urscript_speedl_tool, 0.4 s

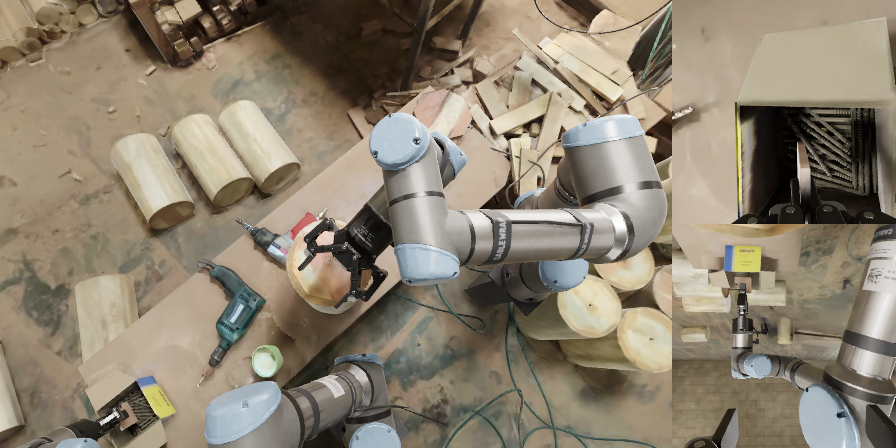R -32 699 78, -66 40 -64, 70 0 -71, 87. L -535 1094 -198, 20 97 16, -76 26 -60, 6. Camera 1224, 0 96 27, 100 0 0

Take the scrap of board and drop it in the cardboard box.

speedl(in_tool([0.000, 0.000, 0.000, 0.00, 0.00, 0.00]), a=5) # right
rq_move(0) # right
speedl(in_tool([0.000, 0.008, 0.026, 0.00, 0.00, 0.00]), a=5) # left
rq_move(254) # left
